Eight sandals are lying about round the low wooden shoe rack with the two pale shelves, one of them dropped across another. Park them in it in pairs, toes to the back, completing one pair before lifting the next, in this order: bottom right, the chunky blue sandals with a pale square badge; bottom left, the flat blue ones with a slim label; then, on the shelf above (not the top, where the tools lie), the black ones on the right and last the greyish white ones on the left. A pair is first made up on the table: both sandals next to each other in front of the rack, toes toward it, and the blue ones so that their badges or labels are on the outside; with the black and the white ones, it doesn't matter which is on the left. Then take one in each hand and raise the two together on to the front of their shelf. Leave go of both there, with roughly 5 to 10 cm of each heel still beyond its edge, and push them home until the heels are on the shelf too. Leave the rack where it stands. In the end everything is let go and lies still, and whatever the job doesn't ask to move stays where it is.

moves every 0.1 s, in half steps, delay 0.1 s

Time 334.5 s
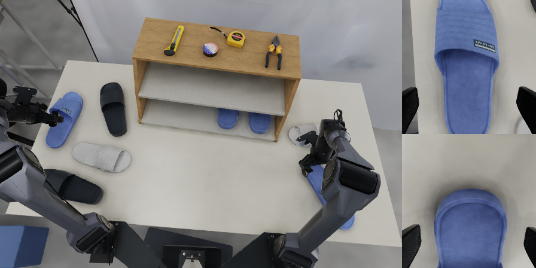C565 R616721307517594470591497542099 L363700353506591540599501483098

R498516500
R496508504
R497504506
R497504506
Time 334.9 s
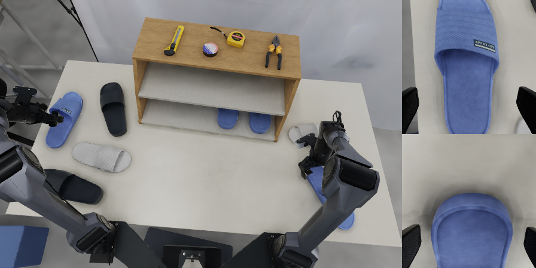C565 R616723306516594468591499542099 L363700353506591540599501483098

R497504506
R496504504504500502460
R498502502502500500460
R500502500502500500460
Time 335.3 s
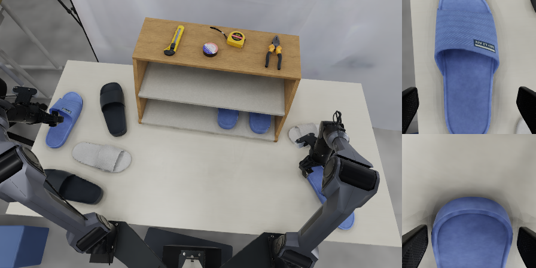C565 R616723307515594470591499542067 L363700353506591540599501483098

R500500498500500500460
R500500498500500500460
R500500498500500500460
R500500498500500500460
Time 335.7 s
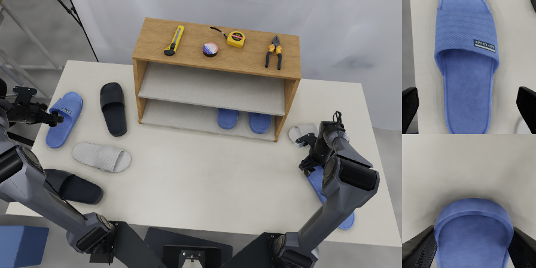C565 R616724307515594470591499542066 L363700353506591540599501483098

R500480500502500498490
R500462500506500496490
R500438500509500493490
R500420498511500491490
R500438496507500493490
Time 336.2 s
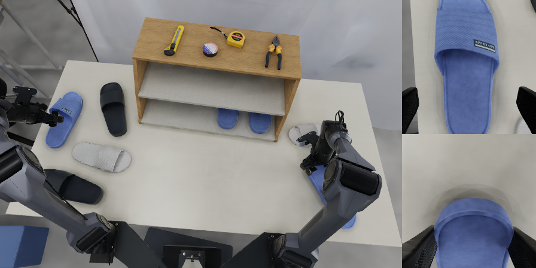C565 R616719308517595474591496542066 L363700353506591540599501483098

R498462494
R497482492
R497488492
R498488494
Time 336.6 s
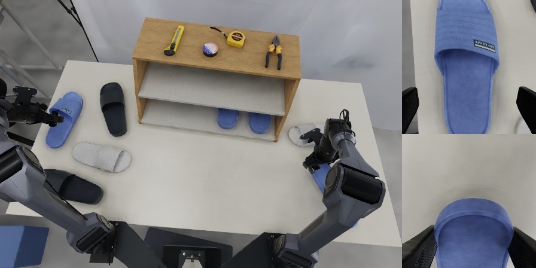C565 R616714308518596477591493541066 L363700353506591540599501483098

R498488494
R498490496
R500492498
R500496500
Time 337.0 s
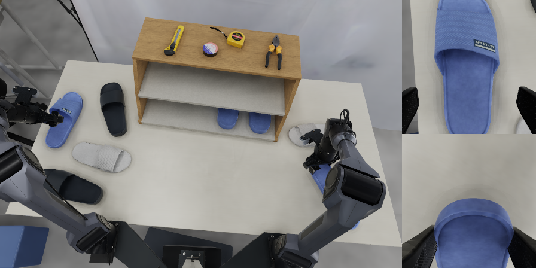C565 R616713307518595476591493541066 L363700353506591540599501483098

hold
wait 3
R480498502498492500490
R458498502498482500490
R432498502496472498490
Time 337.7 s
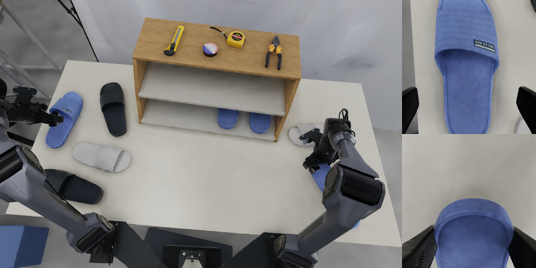C565 R615712307519595476590493544066 L363700353506591540599501483098

R418500499496466498490
R430502502498470498490
R430502502500470500490
R426502504500470500490
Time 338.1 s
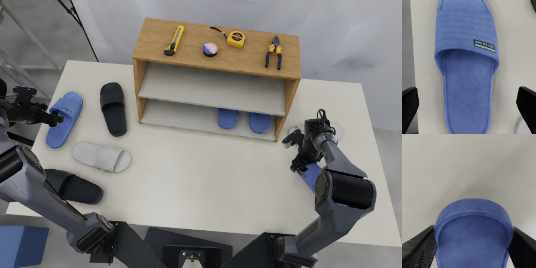C565 R602712307524594477581494559066 L363700353506591540599501483098

R428502502500470500490
R424502502500468498490
R420502501500466498490
R428502500500468500490
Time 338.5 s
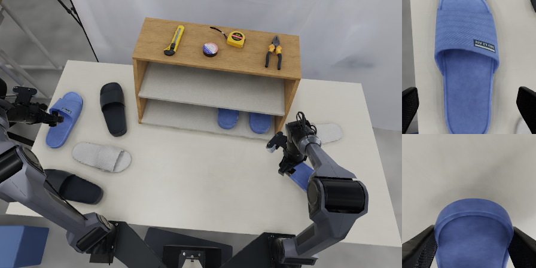C565 R590711307529594481569494572066 L363700353506591540599501483098

R424504500500468500490
R420504501500466500490
R428504500500470500490
R424502498500468500490
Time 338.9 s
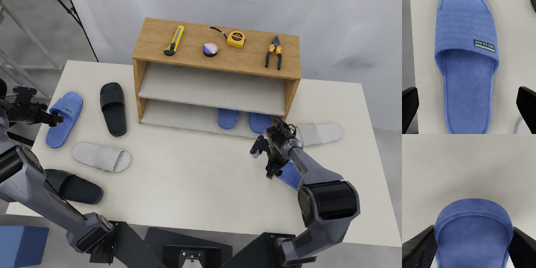C565 R577711307533594486553494584066 L363700353506591540599501483098

R421502497500466500490
R427502496500470502490
R425502494500468502490
R421502495500466502490
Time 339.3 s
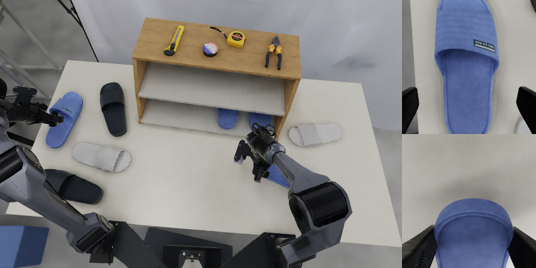C565 R565710307535593493537493593066 L363700353506591540599501483098

R427502496500468502490
R423500496500468502490
R418498499502466502490
R424498500502468502490
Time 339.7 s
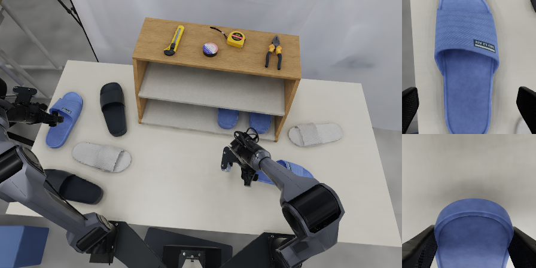C565 R553710305536593499519493598066 L363700353506591540599501483098

R422500499500466502490
R420502499500466502490
R428504498500468500490
R425504496498468500490
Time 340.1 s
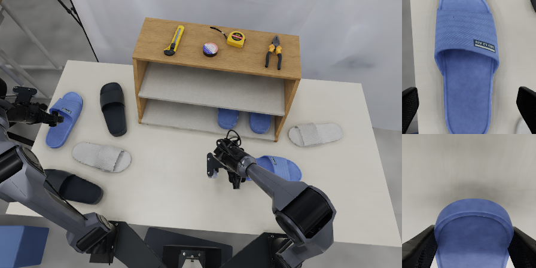C565 R538709304533594509498491600066 L363700353506591540599501483098

R421504495498464498490
R429504496500468498490
R425504494500466498490
R421502495500464500490
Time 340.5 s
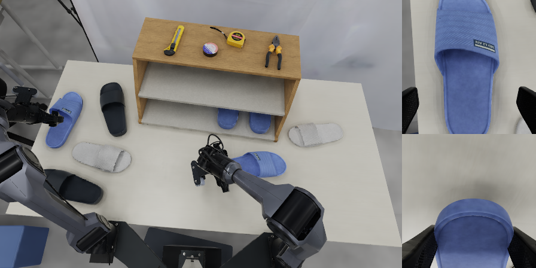C565 R527709303531594515481491598066 L363700353506591540599501483098

R430502498500468500490
R425502496500466500490
R421504495500466498490
R427504496500468498490
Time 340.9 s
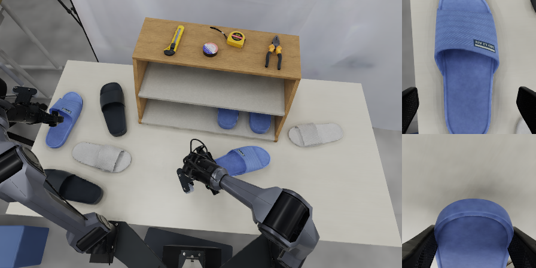C565 R515708302527594521464490593066 L363700353506591540599501483098

R425504494500466498490
R421504495500464500490
R429504496502468500490
R425504494502466500490
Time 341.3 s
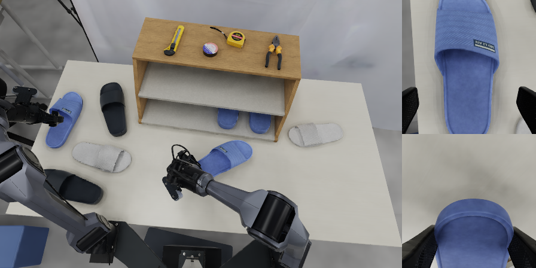C565 R502708301522594526447489584066 L363700353506591540599501483098

R419504495502462498490
R427504496502466498490
R425506494502464498490
R421506495502464500490
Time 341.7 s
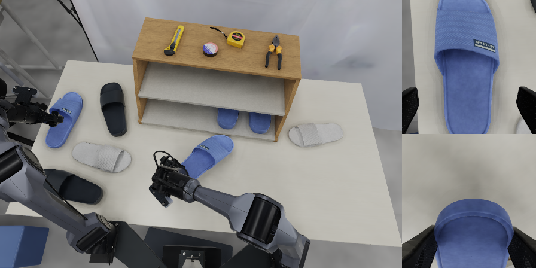C565 R490707299517594531432488572065 L363700353506591540599501483098

R431506496502468500490
R427506494502464500490
R421508495502460498490
R434508498502466498490
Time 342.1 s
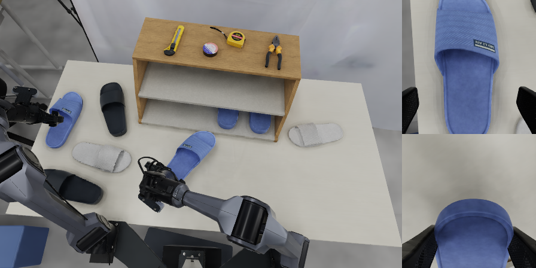C565 R477708298510593534418488556065 L363700353506591540599501483098

R429512496502464498490
R423514494502460498490
R440512497502468498490
R441518495502466498490
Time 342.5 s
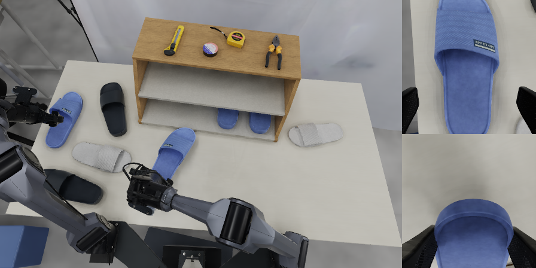C565 R467709297504593536410488541065 L363700353506591540599501483098

R441524495502464498490
R454520498502470498490
R460526499500472498490
R462530501500472498490
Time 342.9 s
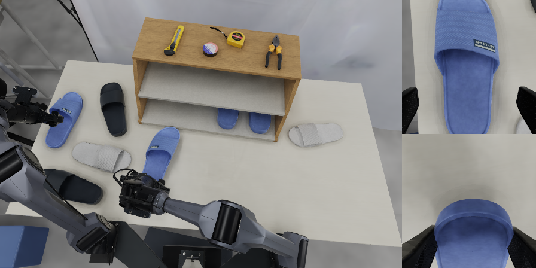C565 R461713296502593537403492524065 L363700353506591540599501483098

R468536503500478498490
R474538500498486498490
R480534500498494500490
R484528501
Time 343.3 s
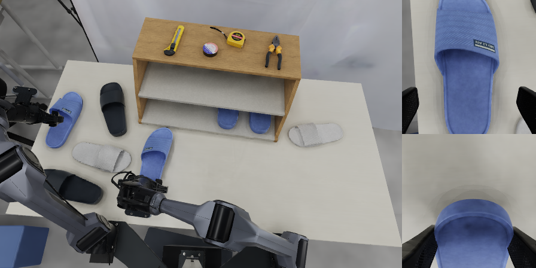C565 R459717296502593536401496516065 L363700353506591540599501483098

R486518501
R486516501498498502490
R486520501
R486524501
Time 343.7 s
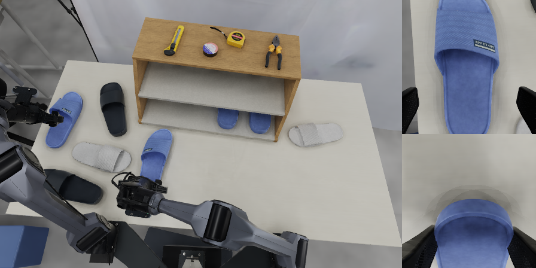C565 R458720296503593536401497516065 L363700353506591540599501483098

R488524501496498502490
R486518499
R486510501498498504535
R486506501498498504535
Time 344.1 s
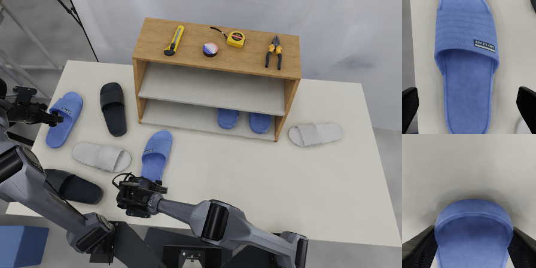C565 R458722296504593535401498516068 L363700353506591540599501483098

R488508501498498504529
R490510501498498504509
R492512501
R494512501
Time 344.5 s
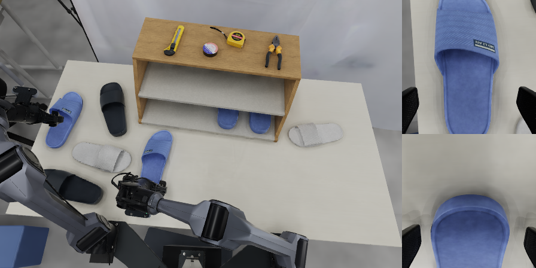C565 R457722296503593536401497515098 L363700353506591540599501483098

R496510498
R498508500
hold
hold
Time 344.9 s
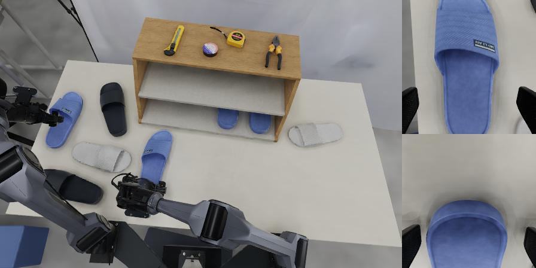C565 R457723296502594535401497515098 L363700353506591540599501483098

hold
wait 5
L500522504502500500500
L501546508
L501570512
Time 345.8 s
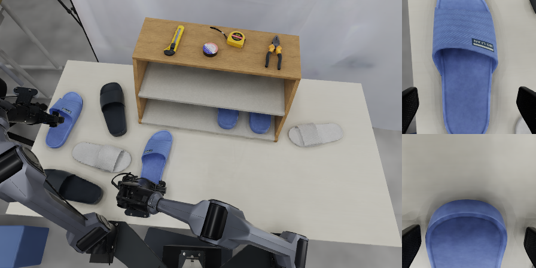C565 R457723296502594535401496515098 L364702353508591540598500482098

L497588514504498500500
L497576512
L497570512
L495566512
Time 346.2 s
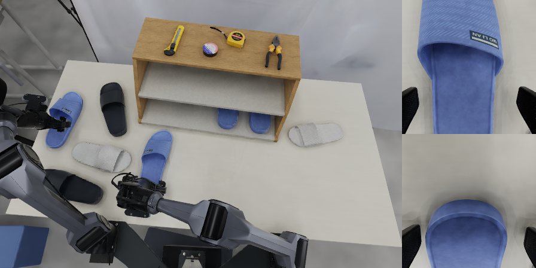C565 R457723296502594535401496515099 L365712354508591541598499482098

L495566510
L497562508
L497544506
L497526506
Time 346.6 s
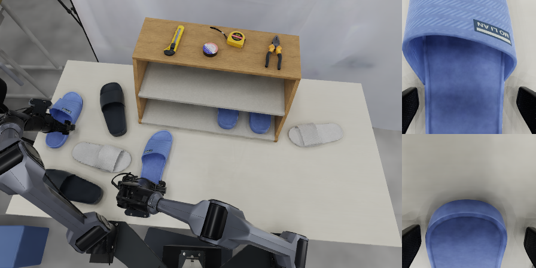C565 R457723296502594535401496515099 L365720355508591542598499482098

L496516504
L496512504
L496512502
L496512502
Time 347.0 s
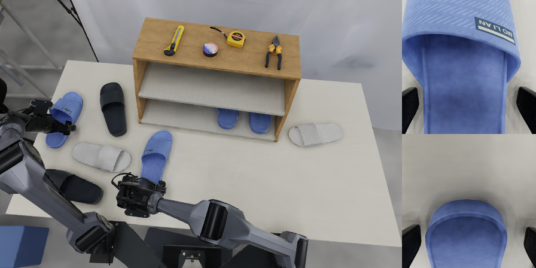C565 R457723296502594535401496515099 L365722355508590542598499482098

L498510502498498500460
L498506502500498500460
L500502502500500500460
L502502500498500500460
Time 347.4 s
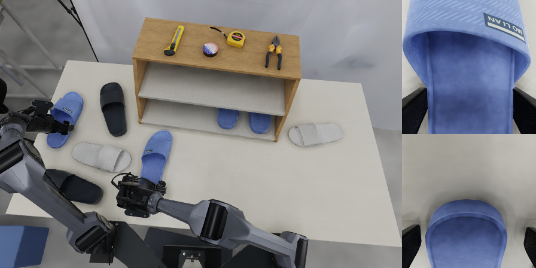C565 R457723296502594535401496515099 L364723356507591542599500483079

L502502500498500500460
L502502500500500500460
R499486494 L500482500
R499474490 L502464502
R499458484502500504500 L502440500
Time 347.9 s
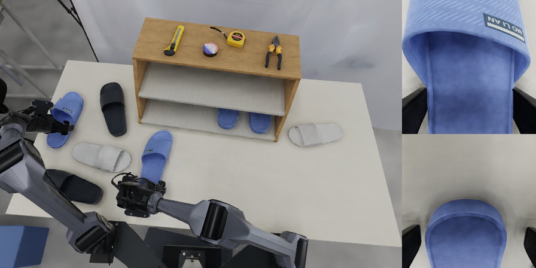C565 R456723296502594535401496515099 L364723356507591541599500483079

R500444478 L500416500
R500454480 L496422500
R505474486 L492440503
R507490489 L494462502
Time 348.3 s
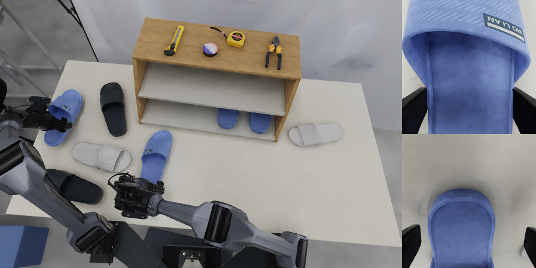C565 R455717294499593536401493514099 L365716355509591540599498483079

R507494491 L492470503
R507494491 L492472503
R505494494 L492470503
R504496496 L492474503
